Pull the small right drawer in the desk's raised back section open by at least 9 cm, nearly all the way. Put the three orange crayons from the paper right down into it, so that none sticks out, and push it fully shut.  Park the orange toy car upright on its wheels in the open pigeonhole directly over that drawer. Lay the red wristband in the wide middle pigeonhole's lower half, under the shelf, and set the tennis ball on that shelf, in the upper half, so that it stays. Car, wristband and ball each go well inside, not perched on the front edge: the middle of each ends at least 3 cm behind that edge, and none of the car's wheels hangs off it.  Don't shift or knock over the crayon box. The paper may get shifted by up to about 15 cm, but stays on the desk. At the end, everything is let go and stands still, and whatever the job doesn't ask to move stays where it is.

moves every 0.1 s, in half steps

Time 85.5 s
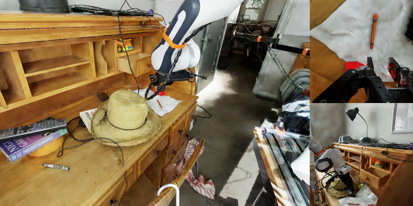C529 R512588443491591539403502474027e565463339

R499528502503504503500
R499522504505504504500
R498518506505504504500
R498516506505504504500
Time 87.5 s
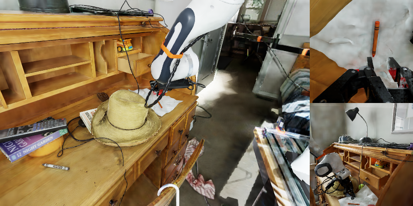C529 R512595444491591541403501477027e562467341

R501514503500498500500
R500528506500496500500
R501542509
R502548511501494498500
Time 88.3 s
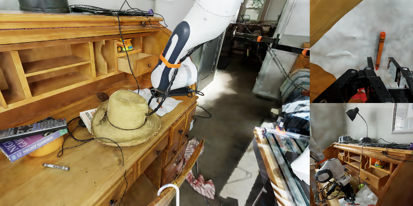C529 R513605445490591541403500476027e560472347

R497516503
R497516501
R499516502
R501514503
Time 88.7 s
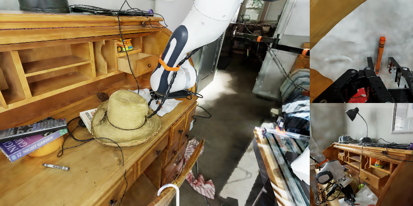C529 R512607445490591541403500476027e559474348

R501510504501494498500
R501506504501494498500
R501504503499494497500
R499504502
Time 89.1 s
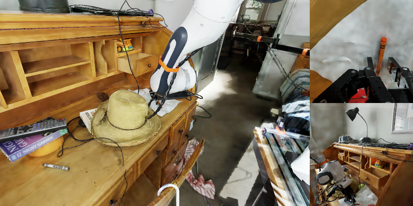C529 R512608445490591541403500476027e559475349

hold
hold
hold
hold
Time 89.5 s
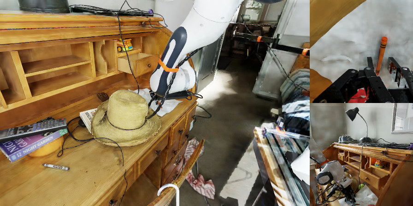C529 R512608445489590541403501474027e559475349

R503502499498498499474
R503502499498500499474
R503504497498500499477
R508504496498502499486
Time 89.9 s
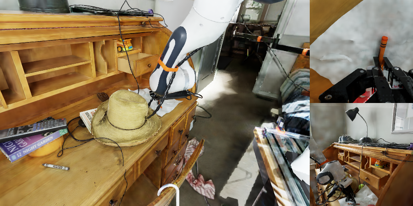C529 R512608445489590541404500473007e559475349

R506502496498500499493
R506502496498500499493
R504502495498500499493
R503502497
R503500497
R503500497
R503500497
R503500497
R503500497
R503500497
R501500496
R501500496
R501500496
R501500496
R501500496
R501500496
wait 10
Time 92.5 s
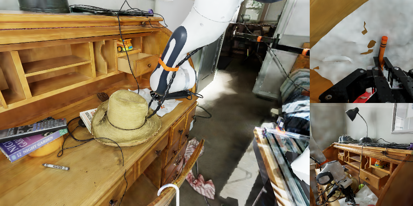C529 R512609445489591540404500474007e560475349

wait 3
R497466501
R497434501502498501493
R495388513508492503493
R490348526513484505493
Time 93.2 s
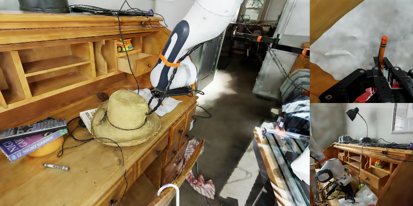C529 R512602445489591540404501472007e562471347

R490324535516480508493
R493316536516478508493
R495316537516478508493
R494318534516476508493
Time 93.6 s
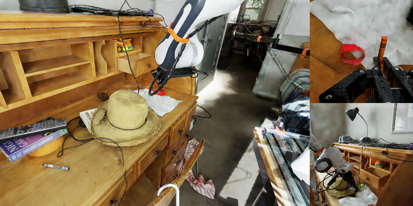C529 R510579450481587545408500461007e571458344

R492320533516476508493
R490320533518476509493
R482334538516478508493
R473348544516480508493
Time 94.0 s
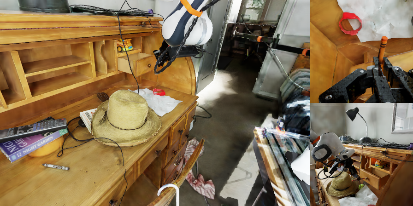C529 R509556454473584548413500451007e582449343

R455384554512484507493
R437410568511490506493
R439436569511494504493
R429456578512498502493
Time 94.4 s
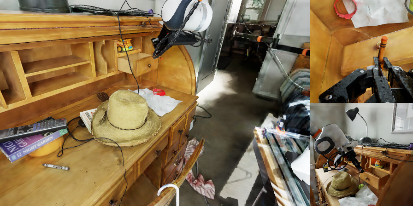C529 R504546458468582547416499445007e585448344

R419470588510500502493
R417480589510502502493
R408484594510502502493
R402486599510502502493
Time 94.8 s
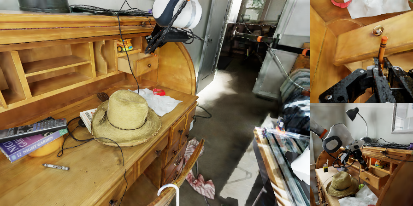C529 R496545465468582547417499445007e579453348

R409486592510502502493
R412486589510502502493
R414488584510502502493
R426490569508502503493
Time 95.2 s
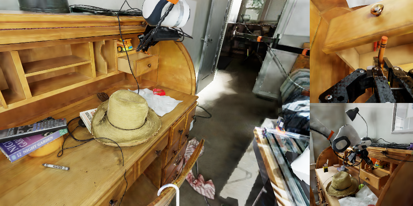C529 R487545473469583547417501444007e573460353

R438492554508502503493
R451494540506502502493
R461494531506502502493
R465492526
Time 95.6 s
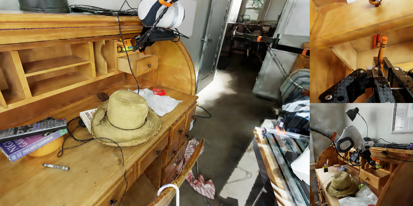C529 R484546476470583546418502443007e570464355

R468492524505502504493
R468492523504502501493
R471494521
R468506523504500501493
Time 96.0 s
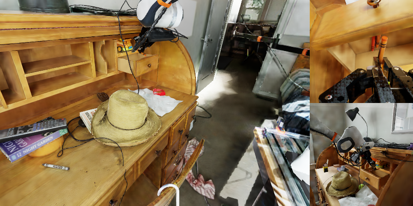C529 R483548476470584545418502442007e569465356

R468520524504500499493
R466536528504498499493
R466546528503498499493
R468546529
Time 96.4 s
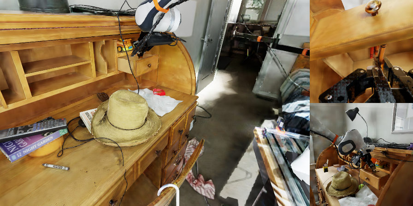C529 R482554476472586543419502442007e567468357

R468536531504498499493
R466524530506498500493
R466514528506498502493
R467510526506498502493
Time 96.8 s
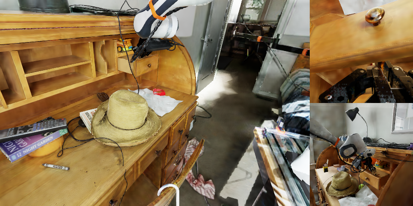C529 R481560476473587542419503441007e565472359

R469508527506498502493
R470506525506498502493
R470508525508498503493
R470506525507498505493
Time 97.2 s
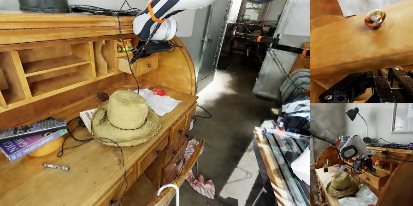C529 R481563476474587541419504441007e565474360

R472500524507498505493
R471494526507498505493
R474490525507500505493
R474490525507500505493
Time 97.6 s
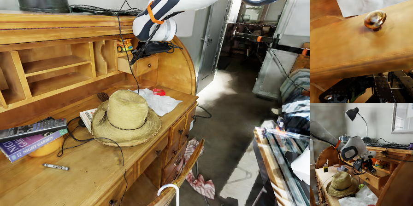C529 R480564477473587541420504441007e564475361

R475490523507500505493
R477492522508500503493
R483492517506498502493
R490494511
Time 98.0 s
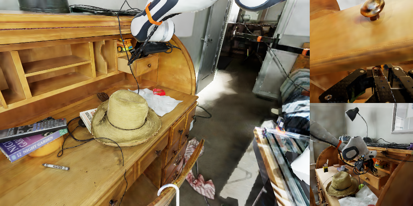C529 R478564479472586542420503440007e563477362

R495494507
R501494504
R502496501
R504498501
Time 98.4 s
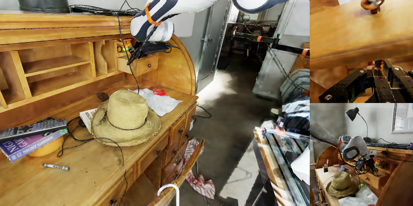C529 R477563480472586543420504440007e563478362

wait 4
R501502496
R501502496
R501502496
R501500496
R501500496
R501500496
R503500497
R503500497
hold
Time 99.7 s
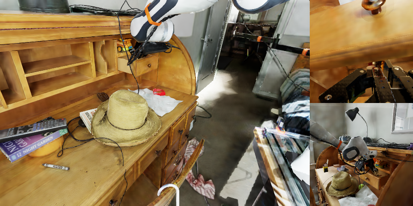C529 R477563480472585544420504440007e563478362

hold
hold
hold
R501498498500502500517
R501498498500502500517
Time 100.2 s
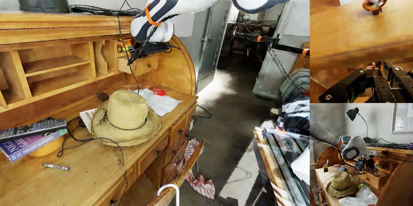C529 R477563480472585544420504440012e563478362

R501498498500502500517
R501498498500502500508
hold
hold
hold
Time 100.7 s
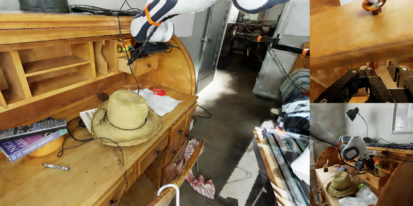C529 R477563480472585544420505440025e563478361

hold
hold
hold
hold
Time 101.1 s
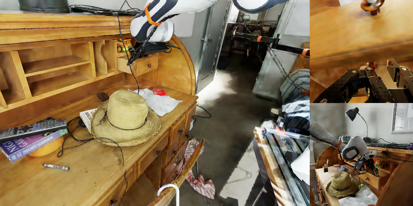C529 R477563480472585544420504441025e563478361

R503484499501500503500
R505470498
R515436488502502505500
R526406482504504506500
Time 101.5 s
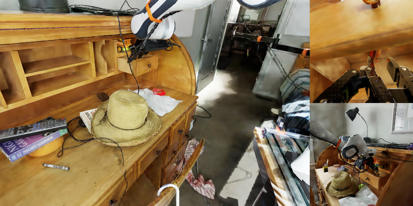C529 R478558480471584546419504442025e564474360

R551396465504504506500
R576398449
R595434443501500504500
R602466441501498504500
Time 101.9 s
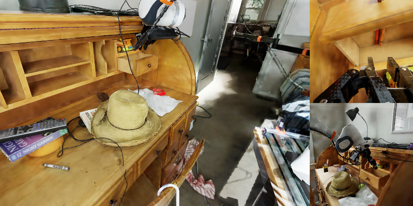C529 R487543476469582549417502445025e571462353

R606490443502496505500
R578500456504494501500
R575510459504492501500
R571516464506492502500
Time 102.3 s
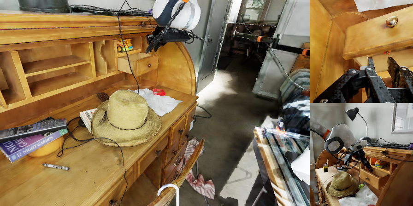C529 R500544470468580550416500445025e579453350

R555512473506492502500
R538530484503492503500
R525546496503492503500
R509560512504494501500
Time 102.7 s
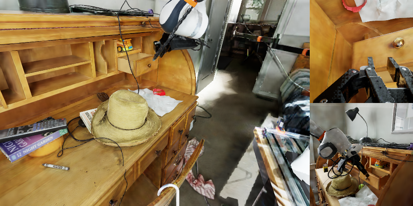C529 R507551466466580550417500444025e583451351

R500568523504494501500
R470550542504496499500
R445534557504496499500
R420514573504496499500
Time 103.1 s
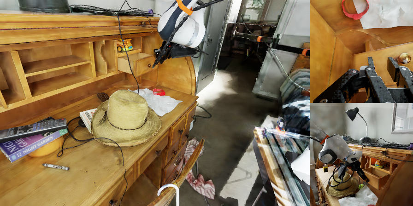C529 R507559468466580550418500443025e581454355

R400504581
R395504585
R401506585
R419506575
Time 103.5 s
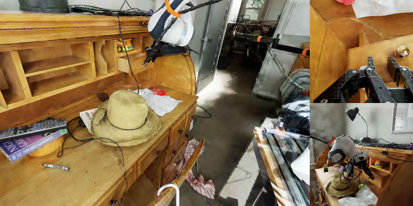C529 R495558475465579549418499443025e574461358

R427506567
R435506561
R442506555
R448506549
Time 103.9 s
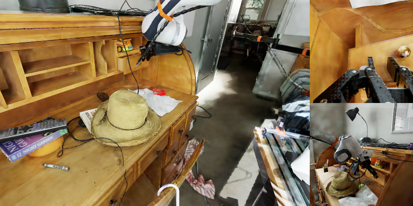C529 R489559479465579550418499443025e570467360

R454506545
R462506541
R467506537
R473506533
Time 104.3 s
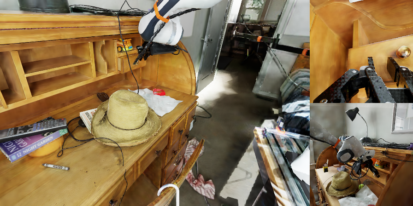C529 R485559482464579550418499443025e568470361

R476506532
R478506530
R478506530
R478506530
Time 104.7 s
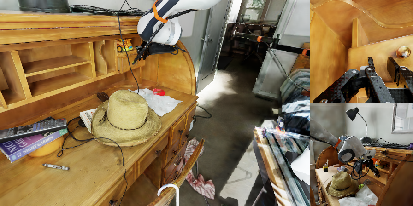C529 R484559483464579550418500443025e567472361

R479506529
R479506529
R479506529
R479506529
